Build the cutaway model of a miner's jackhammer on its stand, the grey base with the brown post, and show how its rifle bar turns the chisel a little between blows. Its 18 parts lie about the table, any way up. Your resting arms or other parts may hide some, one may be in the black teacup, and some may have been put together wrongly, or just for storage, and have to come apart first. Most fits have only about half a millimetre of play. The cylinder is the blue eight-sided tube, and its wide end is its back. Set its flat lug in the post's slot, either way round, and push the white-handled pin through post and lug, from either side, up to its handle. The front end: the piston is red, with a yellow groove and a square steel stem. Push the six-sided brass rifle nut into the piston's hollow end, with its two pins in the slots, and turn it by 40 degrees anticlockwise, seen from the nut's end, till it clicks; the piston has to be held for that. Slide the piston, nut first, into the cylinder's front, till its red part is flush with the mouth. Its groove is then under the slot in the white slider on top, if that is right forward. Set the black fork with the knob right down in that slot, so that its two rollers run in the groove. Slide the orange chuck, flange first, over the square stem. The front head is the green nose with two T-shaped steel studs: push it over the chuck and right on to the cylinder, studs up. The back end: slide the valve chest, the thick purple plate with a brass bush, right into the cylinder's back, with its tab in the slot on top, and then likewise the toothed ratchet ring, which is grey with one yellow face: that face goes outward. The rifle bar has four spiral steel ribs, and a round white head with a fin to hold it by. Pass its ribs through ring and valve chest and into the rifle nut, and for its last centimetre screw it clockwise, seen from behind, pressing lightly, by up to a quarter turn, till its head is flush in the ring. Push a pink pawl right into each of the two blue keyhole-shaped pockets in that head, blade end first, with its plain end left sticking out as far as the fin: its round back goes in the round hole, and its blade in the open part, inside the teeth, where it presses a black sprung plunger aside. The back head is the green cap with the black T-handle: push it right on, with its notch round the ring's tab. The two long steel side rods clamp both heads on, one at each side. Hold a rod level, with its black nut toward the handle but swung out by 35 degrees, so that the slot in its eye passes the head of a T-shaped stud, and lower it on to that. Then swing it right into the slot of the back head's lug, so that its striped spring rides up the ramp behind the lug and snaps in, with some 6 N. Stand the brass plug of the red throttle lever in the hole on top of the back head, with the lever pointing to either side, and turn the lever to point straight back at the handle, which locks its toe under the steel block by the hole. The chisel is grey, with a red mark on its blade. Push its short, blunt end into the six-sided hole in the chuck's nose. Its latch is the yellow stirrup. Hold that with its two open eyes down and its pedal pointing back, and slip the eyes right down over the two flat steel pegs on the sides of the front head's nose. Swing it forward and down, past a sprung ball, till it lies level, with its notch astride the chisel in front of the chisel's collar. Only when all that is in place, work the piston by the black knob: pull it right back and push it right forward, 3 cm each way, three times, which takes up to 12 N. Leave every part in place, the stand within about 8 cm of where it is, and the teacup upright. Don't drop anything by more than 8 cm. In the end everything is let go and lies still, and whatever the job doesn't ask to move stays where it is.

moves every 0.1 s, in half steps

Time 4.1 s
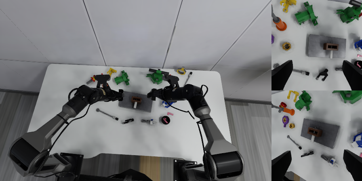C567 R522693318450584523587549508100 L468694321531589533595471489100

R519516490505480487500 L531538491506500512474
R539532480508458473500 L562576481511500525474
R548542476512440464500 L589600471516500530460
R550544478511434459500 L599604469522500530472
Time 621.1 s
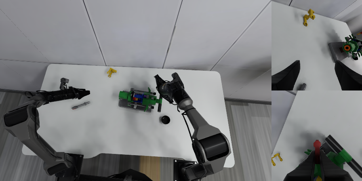C567 R528706332489592537556537426007 L423720336580548536560432457070

R488478446509442449493
R487478448509442449493
R487478450509442449493
R486480452511442449493
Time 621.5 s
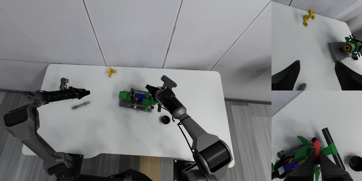C567 R524703323501592540585521451007 L423720336580548536560432457070

R486480454511442449493
R489494465512452458493
R494508474510462465493
R501508486507478479493
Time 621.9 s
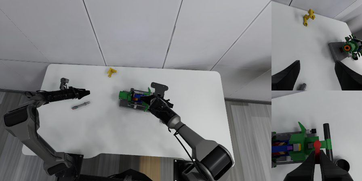C567 R523704317509589545597502477007 L423720336580548536560432457070

R500500498505488489493
R501492504505496497493
R499490506
R499492506
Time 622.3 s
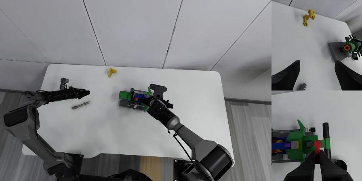C567 R523704316511588546598499479007 L423720336580548536560432457070

R499492506
R499492506
R499492506
R499492504
R499492504
R499494504
R500496502
R500496502
R500496502
R500496502
R500496502
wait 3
R496504501502496502493
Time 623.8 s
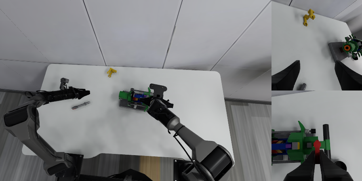C567 R523704317510588547598499480007 L423720336580548536560432457070

R492510500503494503493
R494510499503496503493
R498514500
R500516500
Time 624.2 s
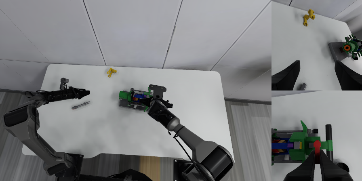C567 R522705317508587549598501483007 L423720336580548536560432457070

R500514498
R500514498
R502512498
R502512498
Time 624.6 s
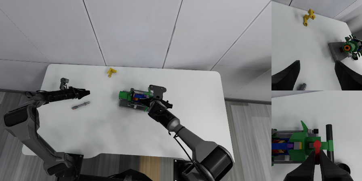C567 R522705317507586550598502483007 L423720336580548536560432457070

R502512498
R502512498
R502510498
R502510498
R502510498
R502510498
R502510498
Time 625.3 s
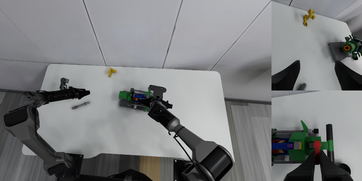C567 R522706317507587550598502483007 L423720336580548536560432457070

R502508498
R502506498
hold
hold
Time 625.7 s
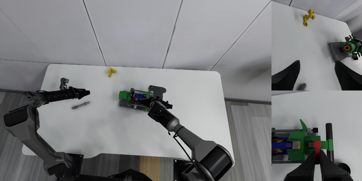C567 R522707317508587549598501483007 L423720336580548536560432457070

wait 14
R500502500
R500502502
R498504502
hold
R500504500
hold
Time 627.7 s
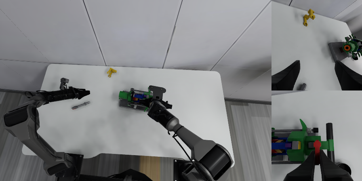C567 R522708317508587549598501483007 L423720336580548536560432457070

R500504500
R500506500
R500508500
R500510500
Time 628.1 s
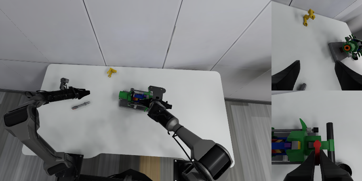C567 R521708317508587549598501483007 L423720336580548536560432457070

R500510500
R500510500
R500510500
R500512500
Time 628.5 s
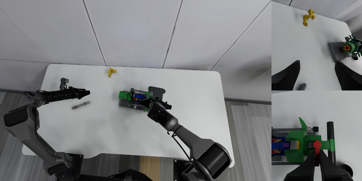C567 R521710317508587549598501483007 L423720336580548536560432457070

R500512500
R500512500
R500510500
R500510500
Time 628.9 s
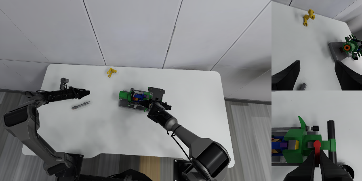C567 R521712317508587549598501483007 L423720336580548536560432457070

R500510500
R500508500
R498510498
R498508500
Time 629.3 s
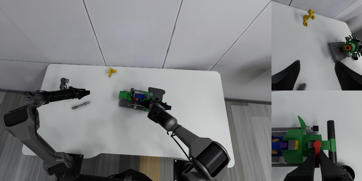C567 R522713317508587549598501482007 L423720336580548536560432457070

R498508500
R500500500
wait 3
R502502498500482500493
R504502499500466502493
